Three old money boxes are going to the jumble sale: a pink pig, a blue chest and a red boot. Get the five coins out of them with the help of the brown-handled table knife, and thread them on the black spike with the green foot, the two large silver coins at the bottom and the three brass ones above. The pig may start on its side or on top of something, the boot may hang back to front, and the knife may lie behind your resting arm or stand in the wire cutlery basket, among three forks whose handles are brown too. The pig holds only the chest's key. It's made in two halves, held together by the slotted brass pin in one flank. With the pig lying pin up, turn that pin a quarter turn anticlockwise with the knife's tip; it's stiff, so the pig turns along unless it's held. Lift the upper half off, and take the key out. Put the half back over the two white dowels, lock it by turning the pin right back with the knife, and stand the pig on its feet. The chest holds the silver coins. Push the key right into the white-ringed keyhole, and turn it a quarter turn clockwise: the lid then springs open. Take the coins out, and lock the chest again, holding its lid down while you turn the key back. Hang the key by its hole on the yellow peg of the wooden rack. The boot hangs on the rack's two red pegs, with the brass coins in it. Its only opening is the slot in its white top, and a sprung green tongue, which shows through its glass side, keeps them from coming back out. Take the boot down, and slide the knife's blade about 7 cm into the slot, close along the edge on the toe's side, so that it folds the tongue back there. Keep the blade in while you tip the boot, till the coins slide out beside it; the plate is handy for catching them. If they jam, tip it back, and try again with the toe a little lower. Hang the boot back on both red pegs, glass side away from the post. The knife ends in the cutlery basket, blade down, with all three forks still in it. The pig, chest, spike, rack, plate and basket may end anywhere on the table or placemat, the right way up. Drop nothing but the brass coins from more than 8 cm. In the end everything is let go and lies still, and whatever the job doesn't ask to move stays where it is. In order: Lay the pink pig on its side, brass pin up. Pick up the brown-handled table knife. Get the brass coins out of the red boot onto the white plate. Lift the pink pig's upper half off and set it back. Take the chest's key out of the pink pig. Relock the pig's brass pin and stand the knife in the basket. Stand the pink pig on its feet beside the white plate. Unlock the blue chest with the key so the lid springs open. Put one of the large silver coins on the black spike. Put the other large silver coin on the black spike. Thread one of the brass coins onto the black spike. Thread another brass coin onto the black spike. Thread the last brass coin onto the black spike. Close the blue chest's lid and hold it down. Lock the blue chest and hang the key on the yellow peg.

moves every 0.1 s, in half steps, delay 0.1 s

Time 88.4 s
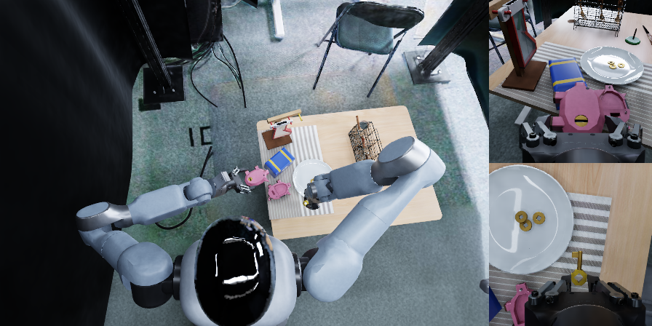C572 R569831309498600499522500402024e601672305 L510820338568564535547499411080e378747275

R525544481500514500490
R519546488500510500490
R516538491500508500490
R507522497
R502518499
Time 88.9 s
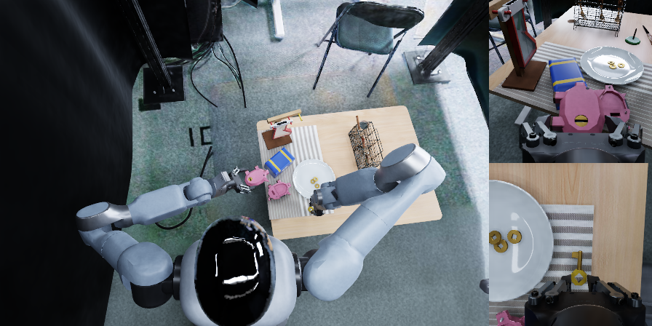C572 R575841304498600499512499401024e606680303 L510820338568564535547499411080e378747275

R499518503e506520500
R500520500e504522500
R500516500
R501516502
R499512503
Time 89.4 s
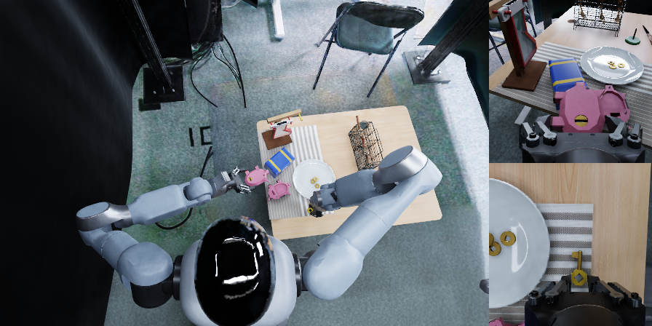C572 R575845304498600499512500401024e607684304 L510820338568564535547499411080e378747275

R499512503
R497512503
R498508501
R496502502
R497500503
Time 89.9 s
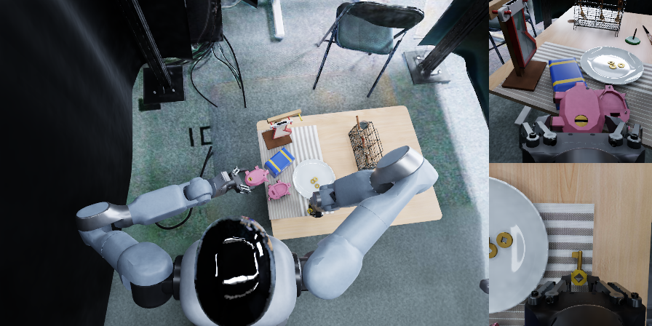C572 R576848304498600499512500401024e606687304 L510820338568564535547499411080e378747275

R497500503
hold
hold
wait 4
R500500500500502500515 L540512486
R500500500500502500515 L580524474
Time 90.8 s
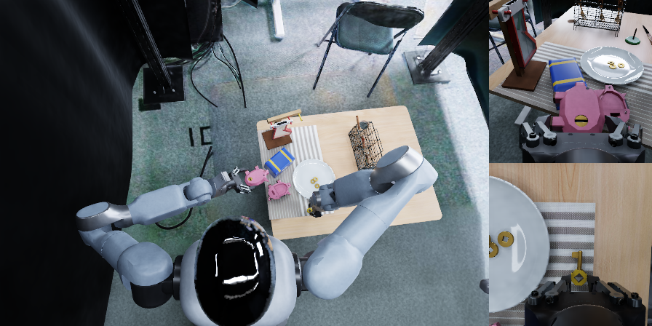C572 R575848304498600499512500401024e606687305 L511820338568564536547500412080e380748275

R500500500500500500512 L604534458
L593540464500498500490
L582542469
L572548469
R529472503506498487500 L535552486
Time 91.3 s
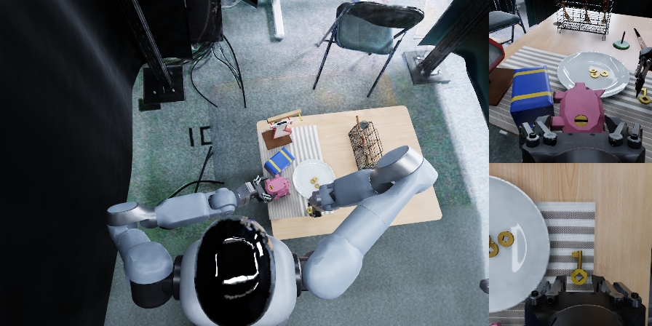C572 R575848304498600499511500401037e605686305 L536828329569563536547500412080e396761279

R554442506509494475500 L507552497
R584456509514488460500 L491536506
R610488511517484446500 L498516501
R621504507516484439500
R619506506515486440500e376570598 Le500492515
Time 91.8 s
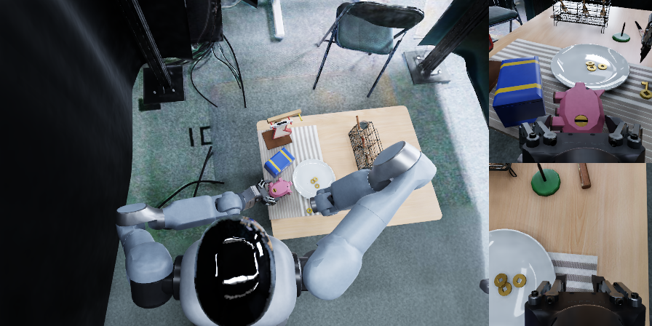C572 R597840308532594513521506402037e599686308 L538835329568564536547500412080e401764279

R621506511514488438500e298590625 Le500490515
R633502526513482432500e278626601 L497500503
R637504524513482430500e312656548 L497500503
R628506524510484433500
R574504518504490462500
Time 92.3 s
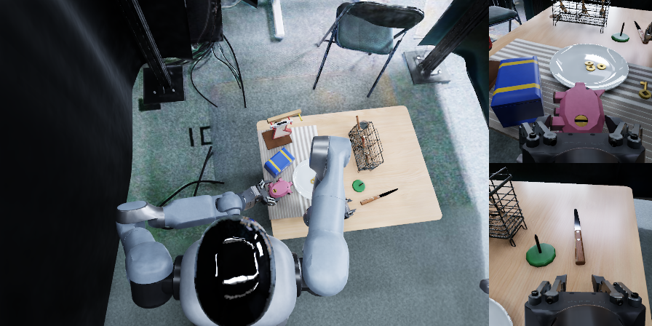C572 R629841310575561527532502405037e562711327 L538835328568564536547499412080e401763281

R518506518502492488500
R504498509
hold
hold
hold
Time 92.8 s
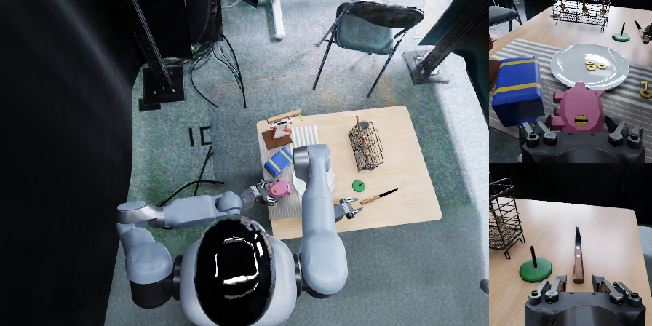C572 R635841313580552531536500407037e552723325 L538835328568564536547500412080e400763281

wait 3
L498504501
L496506500
L496510502
L498512501
L501512497
L503510497
L502514495
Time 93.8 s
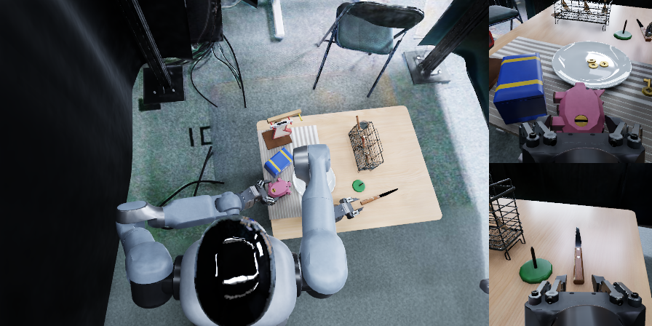C572 R635841313580552531536500407037e552723325 L537837329568564537547500412080e400763281

L501516497e506498509
L500512496e506498509
L497512497
L497512497
L496512495
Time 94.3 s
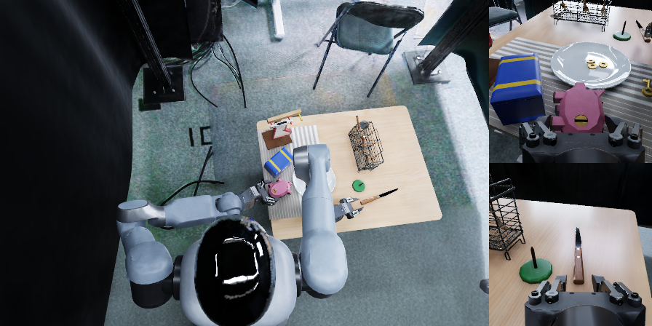C572 R635841313580552531536500407037e552723325 L538837329569563537547500412080e401763282

L494512496
L494512496
L494512496
L494512496
L494512496
L496496495
L497480497
L497480499
L504482505
L503492503
L502494504
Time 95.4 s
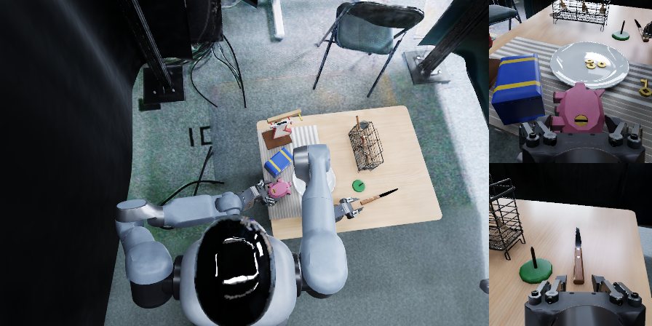C572 R635841313580552531536500407037e552723325 L537836328568564536547500412080e400762282

L503494503
L503494503
L503496503
L503494503
L503494503
L503494503
L503494503
L503494503
L502496504
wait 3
L500502500
L500506500498500501490
L500510500
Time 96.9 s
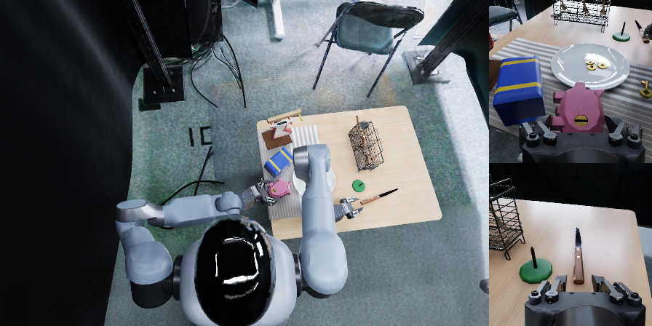C572 R635841313580552531536500407037e552723325 L537835328568564536547499412080e400762282

L500510500
L500510500
L499510498
L500514496
L500518494
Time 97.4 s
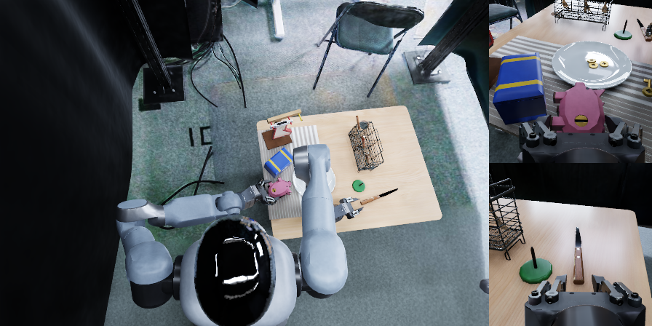C572 R635841313580552531536500407037e552723325 L537837329568564536548499412080e401762282

L500514494
L499512492
L497512493
L497512493
L497512493
L496512491
L496512491
L494510491
L497496493
L497482493
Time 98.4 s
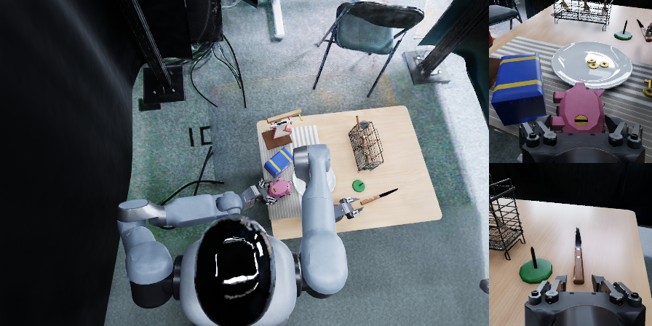C572 R635841313580552531536500407037e552723325 L538837329568564536547499412080e401762282

L485454500
L475428512
L456436524
L445456524
L452478520
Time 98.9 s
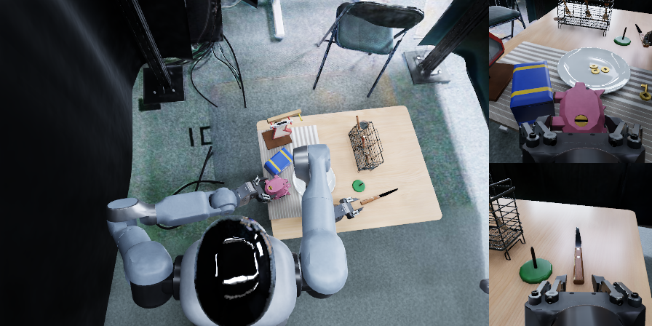C572 R635841313580552531536500407037e552723325 L528827331567565535547499412080e393757282

L456476518
L455474516
L451476522
L477482513
L482484509e483476507
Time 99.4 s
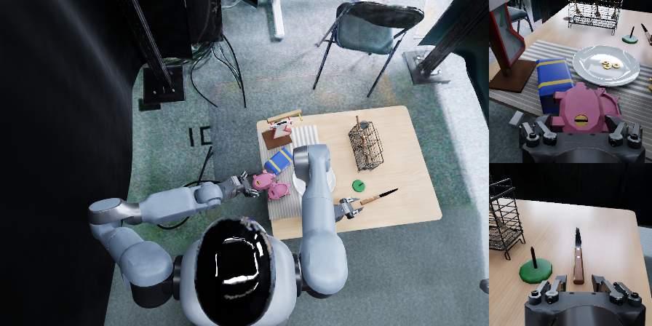C572 R635841313580552531536500407037e552723325 L518824335567565536547499412080e384750280

L480486508e481474506
L475488512
L483490505
L486490503
L487490505
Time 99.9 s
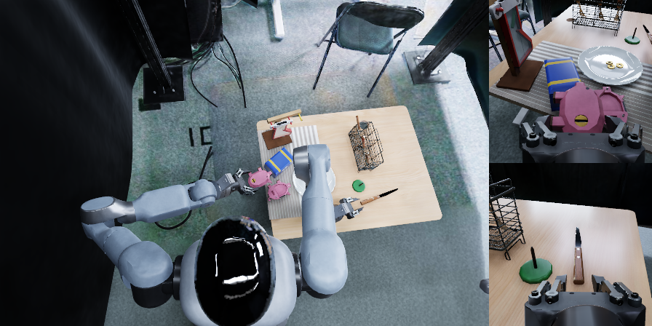C572 R635841313580552531536500407037e552723325 L513822337567565535547499412080e380745280

L490490506502502499490
L488490507
L488490507
L493494505
L500494504
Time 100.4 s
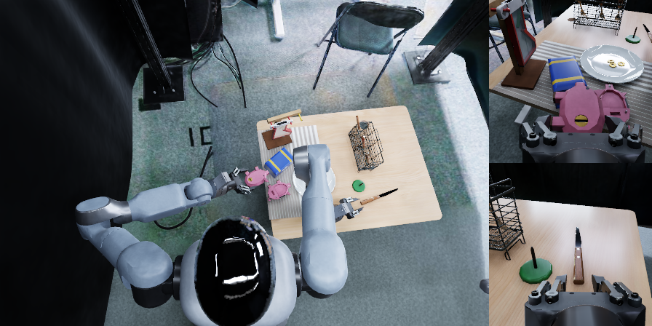C572 R635841313580552531536500407037e552723325 L510821337568565535547499412080e378743279

L501494502
L502494504
L502494504
L502494504
L501494502
L501494502
L501496502
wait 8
L527508491
L555518482
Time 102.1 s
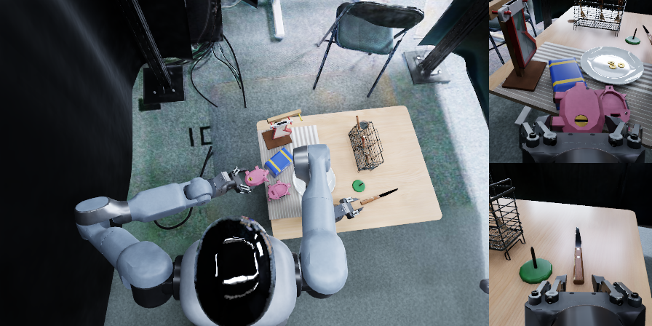C572 R635841313580552531536500407037e552723325 L511820338568564536547500412080e380745280

L570526470
L563530468
L562530471498498501490
L563528470
L537522479
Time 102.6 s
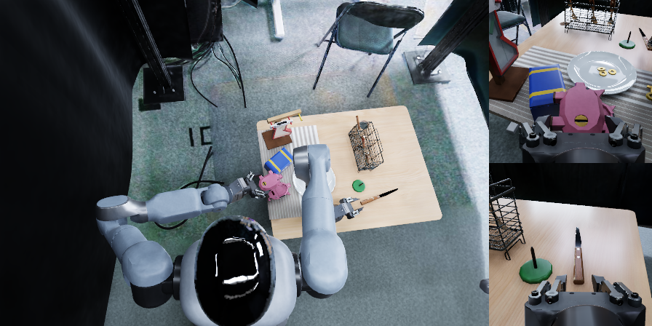C572 R635841313580552531536500407037e552723325 L527824333568563537547500412080e389753283

L526524485
L527528487
L535528479
L526524485
L518520491
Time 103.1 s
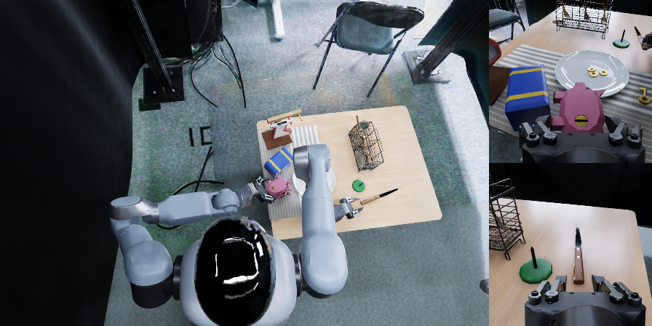C572 R635841313580552531536500407037e552723325 L535828330568564536547500412080e397758284

L509520490
L501522493e507500508
L498524494e506498509
L501520497
L500518500
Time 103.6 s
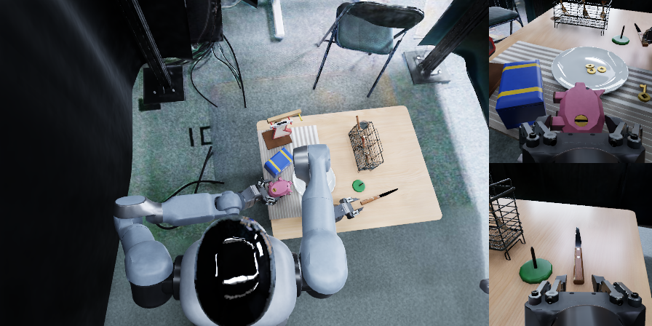C572 R635841313580552531536500407037e552723325 L537832329568564536548499412080e399759285

L501518497
L500514494
L501510491
L501506493
L501506493
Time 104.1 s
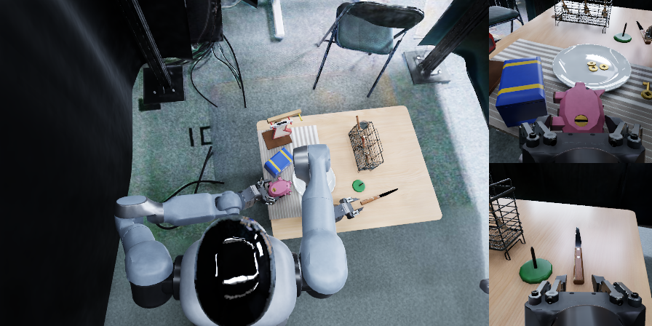C572 R635841313580552531536500407037e552723325 L537834329568564537548500412080e400760285

L501506493
L501504493
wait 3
L499504498
L497506497500498500490
L497510499
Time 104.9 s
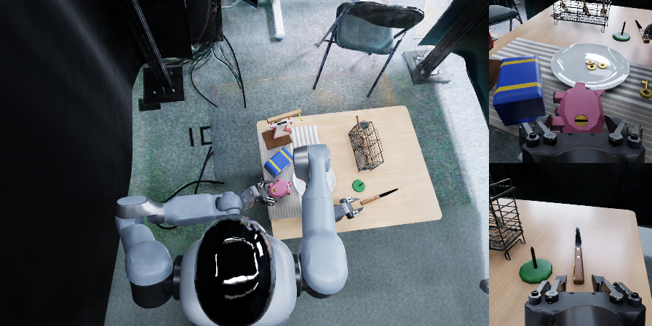C572 R635841313580552531536500407037e552723325 L537835328568564536548499412080e400760285

L497510499
L499510503
L500510500
L500512500
L499514498
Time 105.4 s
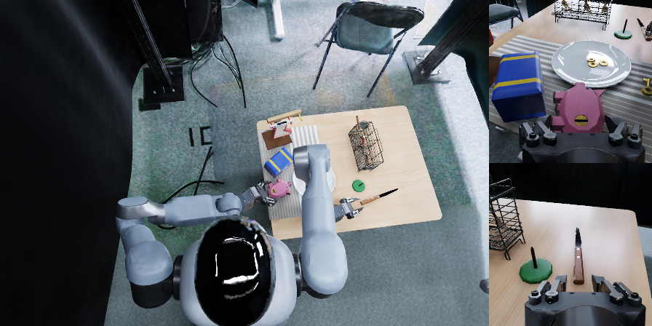C572 R635841313580552531536500407037e552723325 L537837328567564537548500412080e401761284

L498510501
L500506500
hold
hold
hold
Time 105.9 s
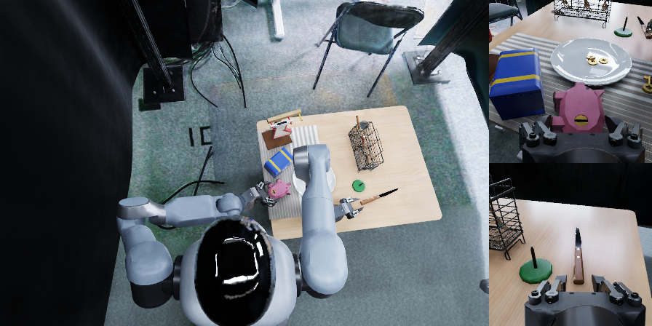C572 R635841313580552531536500407037e553723325 L537839328567564537548499412080e401761284

hold
R518510508500500500490
R533518512500500500490
R540518514500502500493e543506494
R532514511e543502494
R525510509
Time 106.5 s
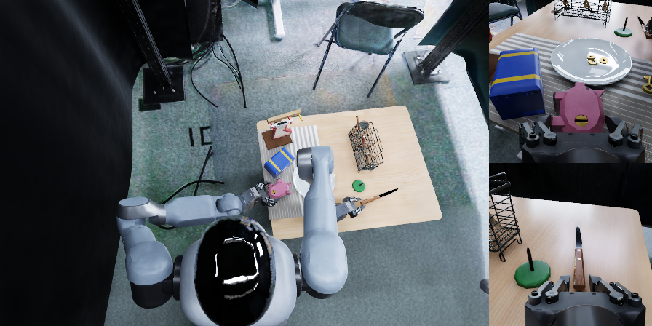C572 R641845315580552530536499407028e557725324 L537839328567564537548499412080e401761284

R518512508
R517510504
R517508504e522504495
R517508504e524502495
R513506501
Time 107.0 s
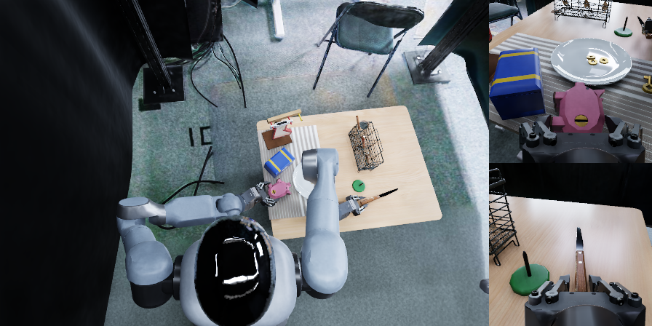C572 R644847317580552531536499407028e560726323 L537839328567564537548499412080e401761284

R509506501
R510506503
R509504501500500500472
R506502500500500500472
R503502497500500500482
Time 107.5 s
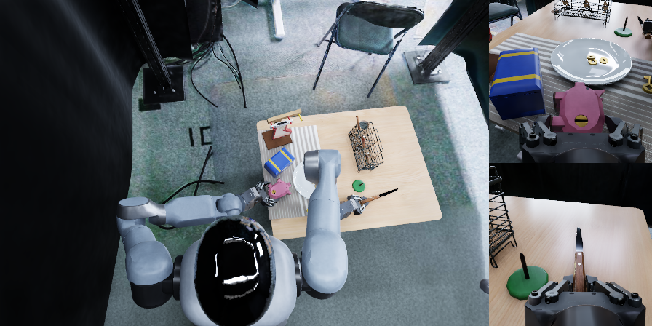C572 R646848317580552531536500407018e562727323 L537839328567564537548499412080e401761284

R501502497500500500483
R501502497501500502483
hold
R500502496
R500502496
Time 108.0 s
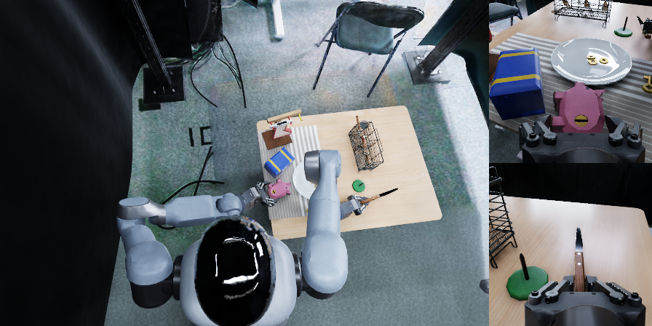C572 R646848318580552531536500407018e562725323 L537839328567564537548499412080e401761284

R500502496
R500502496
R500502496
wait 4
R491472493497500503490 L500502500
R484444487496500506490 L500506500
R487428488497500503490 L500508500
R472444474493500509490e519424514 L500506500
R455460464490500517490e519422510 L499504498
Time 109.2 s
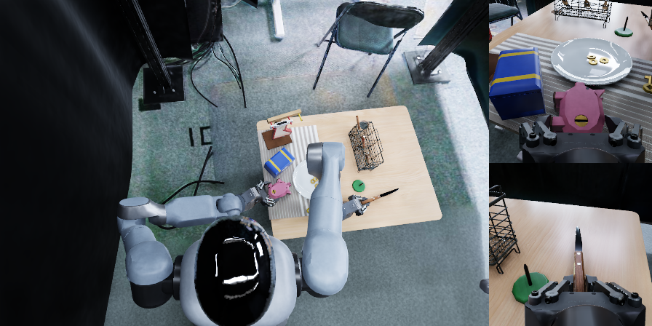C572 R642839315577557530536500407018e562716326 L537839328568564537548500412080e402762284

R450464456489500520490 L497504499
R470476473493500509490 L497504499
R469472478493500509490 L497504499
R452468483492498516490e503430503 L497504499
R443460478489498520490e508414499 L497504499
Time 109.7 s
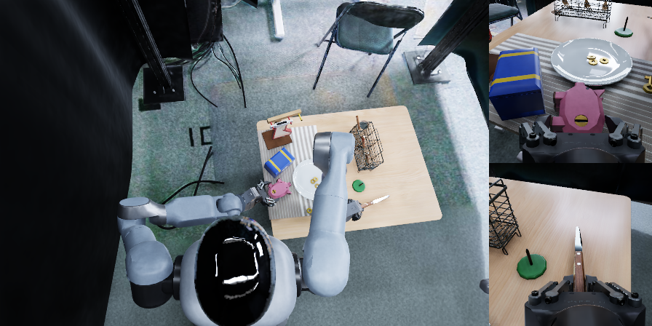C572 R631833307567570525537498407018e564701327 L537840328568564537548499412080e402762284

R443460478489500520490 L497504499
R442460485489500522490 L497504499
R444462490489500520490e511408485
R445460497489500520490e523406476
R440462501491500521490
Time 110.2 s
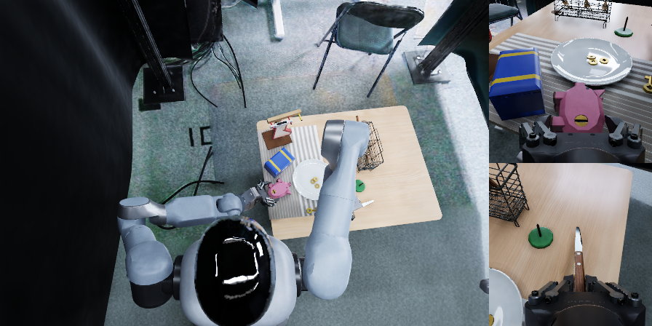C572 R613824302549586515539494408018e566677324 L537840328568564537548499412080e402762284

R441462502493500520490
R442462502490498519490e517416463
R443462508491498521490e525414455
R441464513492500523490
R442464511491500521490
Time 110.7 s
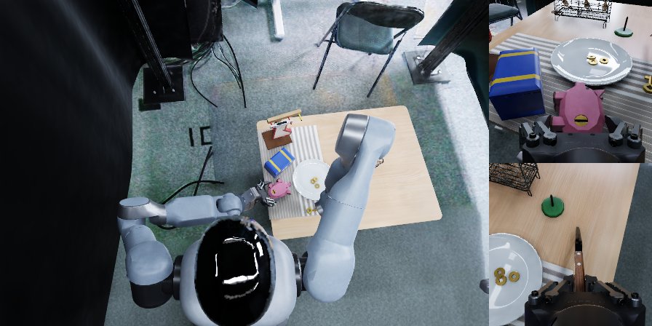C572 R597817302532594508540494409018e570658317 L537840328568564537548499412080e402762284

R444462512492498518490e529434449
R444464512493498520490e548440442
R439466514494500522490
R440464516493498520490
R440466516493498520490e538464450
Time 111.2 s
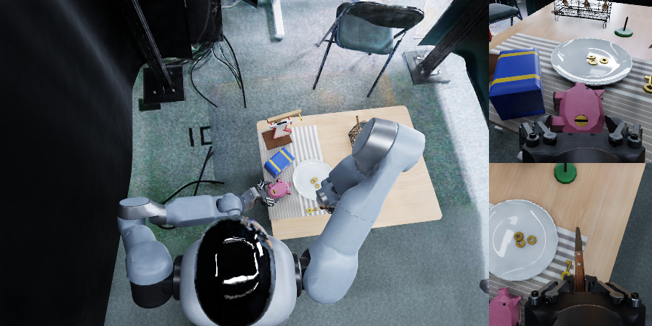C572 R578808302510599498543494410018e575643304 L537840328568564537548499412080e402762284

R444466521493498520490e552472447
R440466527494500522490
R441466530494500522490
R469480524498502512490e538498472
R472480526498502512490e546504470
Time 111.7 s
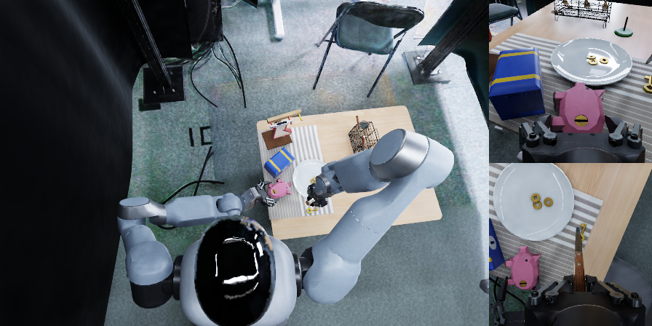C572 R564801305493599490546495411018e582638296 L537840328568564537548499412080e402762284

R452474526494500517490
R441468537496500521490
R468482528498500512490e533510485
R471484529498502512490e536516488
R454476536496502517490
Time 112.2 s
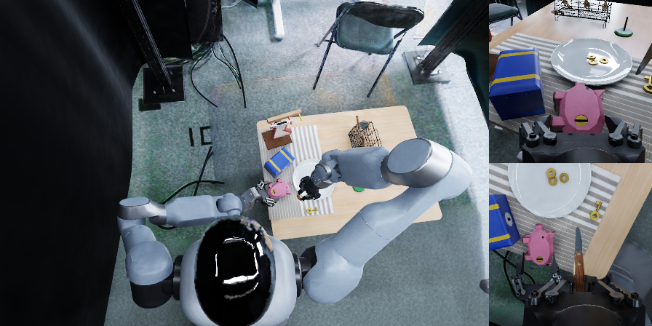C572 R553795309479597485547496412018e590640291 L537840328568564537548499412080e402762284

R446472543495500519490
R472484533497500510490
R475488534497502508490e517520504
R466484533496502510490e516522508
R465484542497502514490
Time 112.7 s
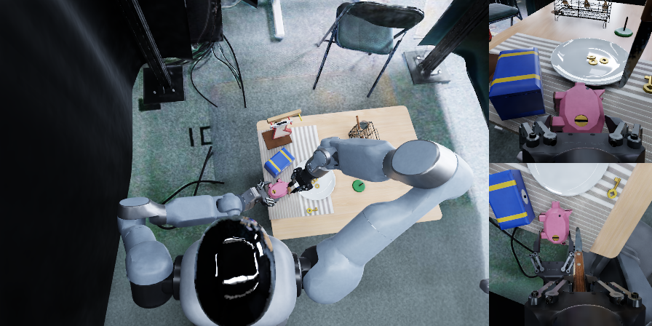C572 R542790315467592480548498412018e594643292 L537840328568564537548499412080e402762284

R473486535497500510490
R483492528498502505490
R487502520500502504490
R492512516
R493512514499502503490
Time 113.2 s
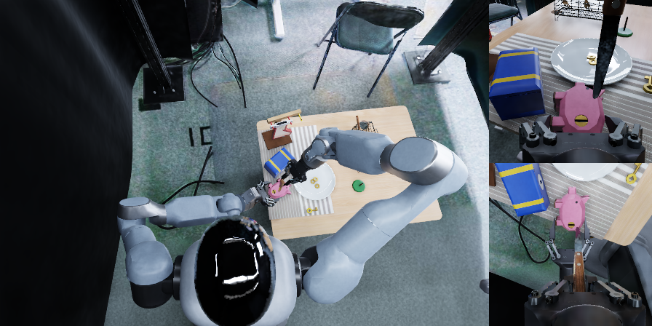C572 R535788321460589478548500412018e594647295 L537840328568564537548499412080e402762284

R493510516
R495510515499500503490
R494510513
R497512514
R498508512e508514503
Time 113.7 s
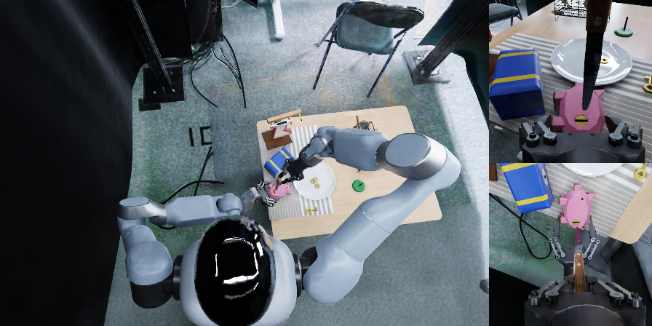C572 R532790323457587476549500413018e594650298 L537840328568564537548499412080e402762284

R501504508e510510498
R505502507
R507502506
R506502504
R506502504
R504502505
R504502505
R504502505
R503502503
R503502503
hold
